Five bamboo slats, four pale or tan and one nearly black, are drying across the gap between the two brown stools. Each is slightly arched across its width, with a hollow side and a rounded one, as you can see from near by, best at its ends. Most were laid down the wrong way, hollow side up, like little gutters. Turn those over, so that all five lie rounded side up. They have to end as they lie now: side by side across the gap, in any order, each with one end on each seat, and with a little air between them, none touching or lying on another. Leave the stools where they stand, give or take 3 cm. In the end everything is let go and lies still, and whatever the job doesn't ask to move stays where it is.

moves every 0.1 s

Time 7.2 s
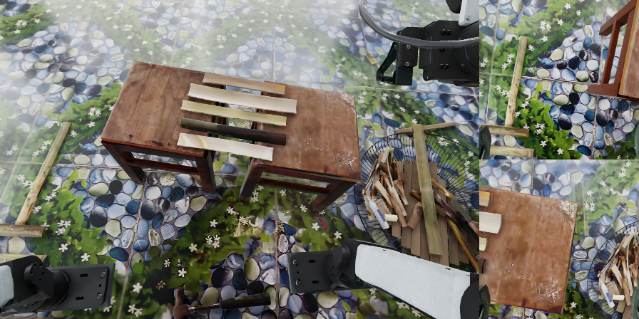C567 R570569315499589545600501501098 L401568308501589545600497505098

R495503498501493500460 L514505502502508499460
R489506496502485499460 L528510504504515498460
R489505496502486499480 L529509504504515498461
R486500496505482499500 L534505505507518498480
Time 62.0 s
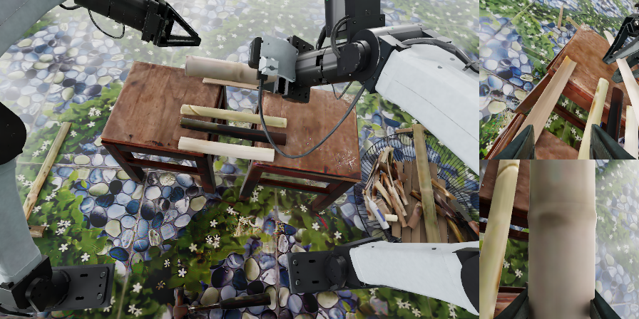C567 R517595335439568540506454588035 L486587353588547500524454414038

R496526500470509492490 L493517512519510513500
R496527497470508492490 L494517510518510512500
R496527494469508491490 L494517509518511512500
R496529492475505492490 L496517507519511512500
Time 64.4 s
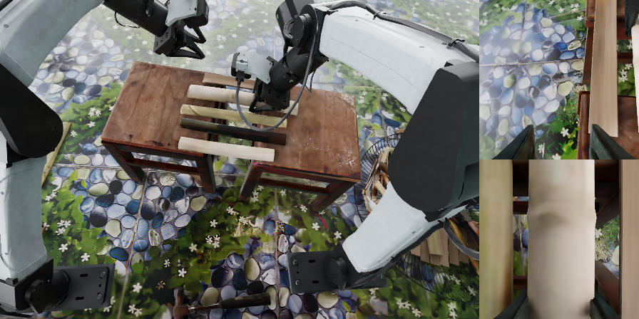C567 R515617336455589505515502599036 L488601361572569509496517402038

L505505498
L502501499
L500497500
L499495499
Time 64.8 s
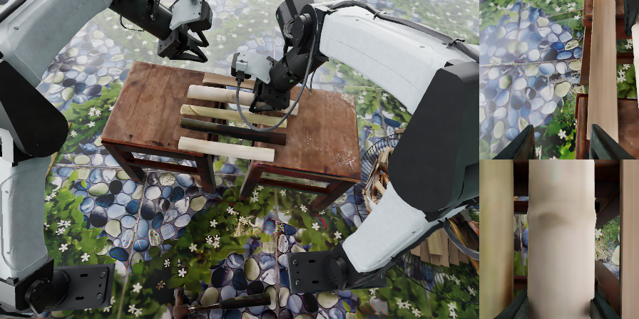C567 R515617336455589505515502599036 L489602360572569508496516401038

L499496499
L499498499
L499498499
hold
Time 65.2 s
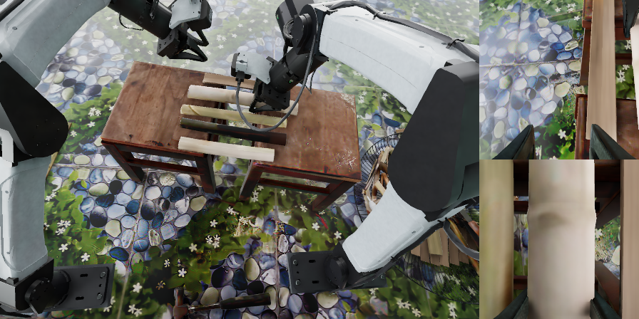C567 R515617336455589505514502599036 L489602360572569508496516401038

hold
hold
R500499500501500500514
R500500500501500500508
hold
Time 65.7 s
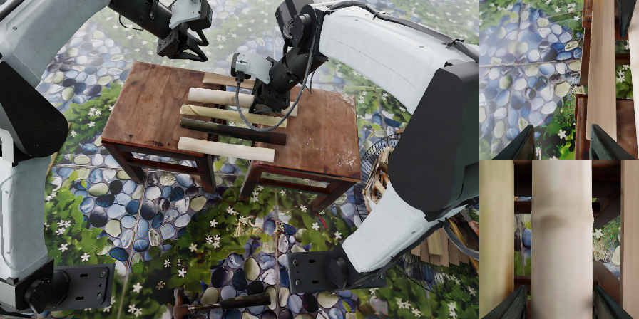C567 R515617335455589505514502599045 L489602360572569508496516401038

hold
hold
hold
hold
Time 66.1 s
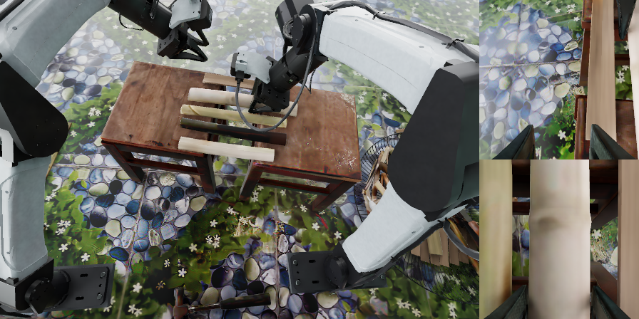C567 R515617336455589506514501599043 L489602360572569508495516401038

R501490499502500501500 L502500498
R501481499504500503500 L504500497
R504467499508501504500 L509501495500502500500
R506453499512501506500 L514499494501503500500
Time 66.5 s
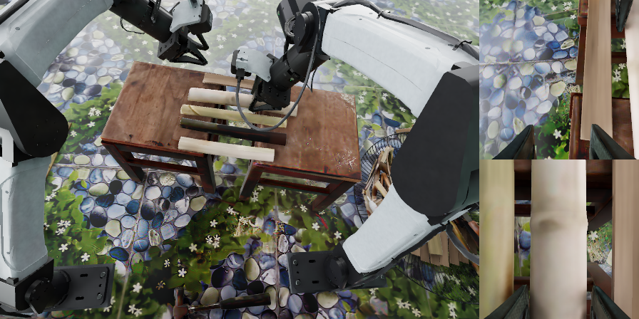C567 R515614336454588509514497599043 L489603359571570506495513401038

R507452499512501507500 L517498493501503500500
R517458494512498507512 L523502489501505500500
R527467489512496506512 L527506486500506500500
R528475487510495505507 L525507487499505501500
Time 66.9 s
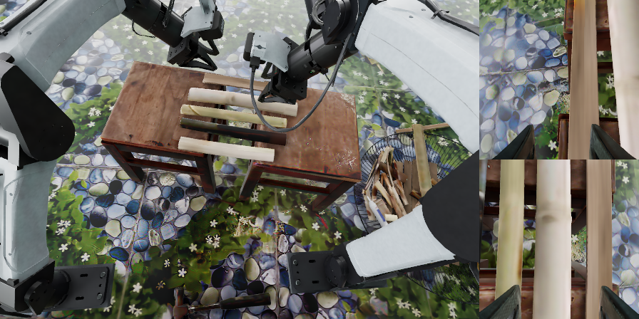C567 R520602335450584520514485598055 L495604355572570502489513401038

R527474482511493505500 L523511489499505501500
R525473478512491506500 L519514491499504501500
R527474474511490506500 L516516493498503502500
R526475473512490506500 L512517496498502502500
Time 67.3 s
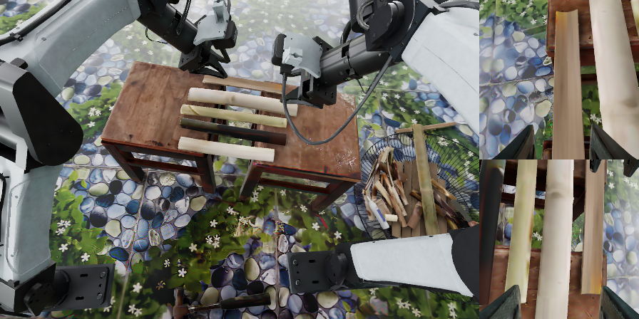C567 R530595330446580527509473596055 L501605351571570497485512402038

R521477474511490506500 L509517499498501502500
R517483475509490505500 L506515501
R513485478507491505500 L504512502
R508489483505493504500 L504510502500500501500
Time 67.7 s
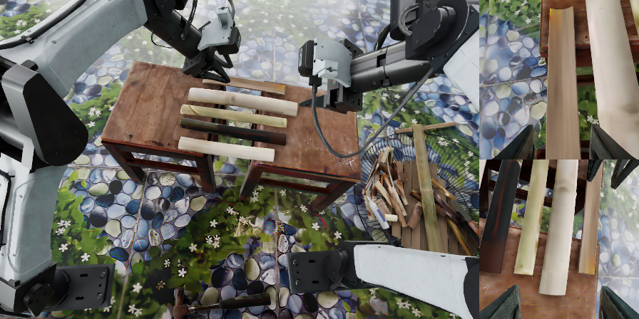C567 R536590324442575531503463593055 L502608350571571496484511402038

R506491485505494504500 L504510501
R506492487505494504500 L504508502
R507493488505495505500 L504508501
R507492489505496505500 L504508502
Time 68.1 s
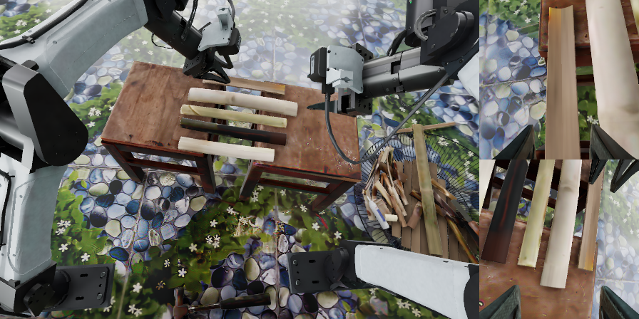C567 R539589322440573532499459591055 L502608350571571496483511402038

R505493488505496505500 L503508502
R505492489505496504500 L503508502
R505491489505496504500 L502506502
R503492491503497504500 L500502502
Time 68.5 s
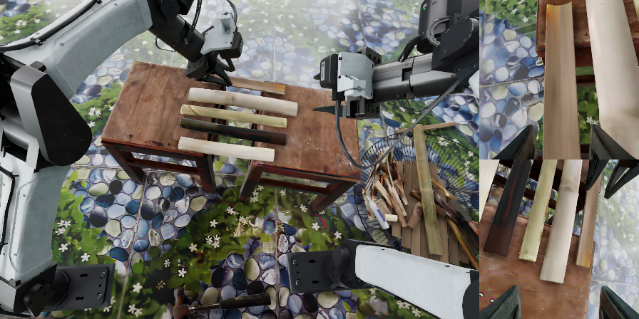C567 R541588321438570534496454589055 L503610350570571495483510402038

R500494492501498504500 L499500502
R498495493500498504500 L499499502
R498496493499499503500 L499499501
R499496494499500503500
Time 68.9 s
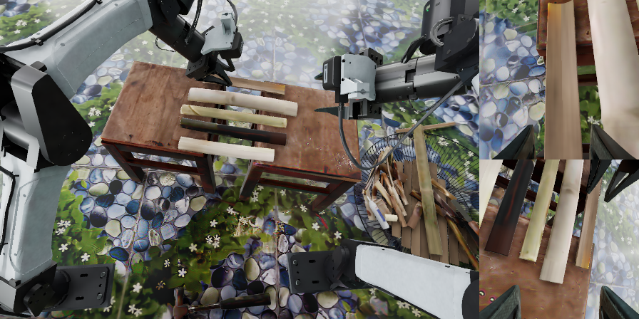C567 R541587320437570534495453588055 L503610350570571495483510402038

R499496494499500503500
R500496495
R500497496
R499498498
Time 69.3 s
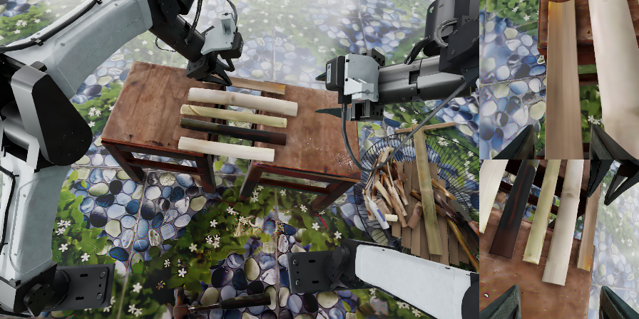C567 R541586319435568533496453588055 L503611350570571495483510402038

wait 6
L500505500499500501500
L500511500498500502500
L500516500497500502500
L500521500496500503500
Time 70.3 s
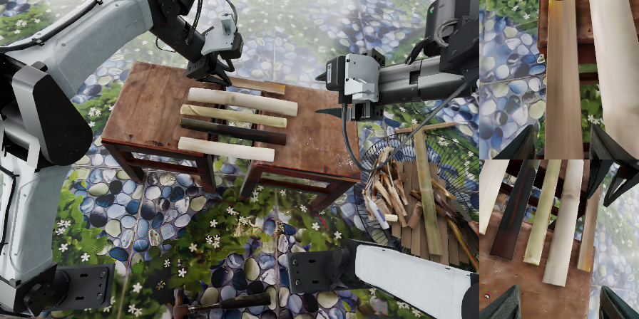C567 R541586319435568533496453588055 L503612350570572495483510402038

L500520500496501503476
L500515500497501502476
L500508499498501501488
L499508498498501502490
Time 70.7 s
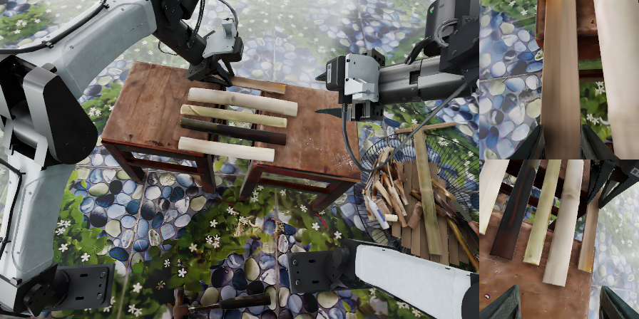C567 R541586319435568533496453588055 L503614351569572494483508402026

L499508498498501502490
L500508498498501502490
R501500499505500502500 L499497497500500500490
R502500498510499503500 L499486498502500499490
